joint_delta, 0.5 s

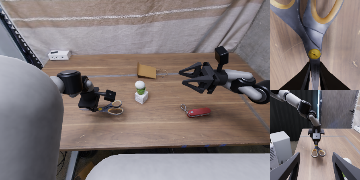R joints -4 83 -18 -125 65 -21 -64, 418 -113 267, 1 100 1, 100 -1 1, 50. L joints -36 71 -54 -124 -15 39 -64, 429 246 68, 1 -2 -100, -100 1 -1, 14. Torso joints 707. Base. Camera 64 59 571, 69 0 -72, 0 -100 0

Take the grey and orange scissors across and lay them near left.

R500500500500500500500501 L550459500548462497516486 B500500500
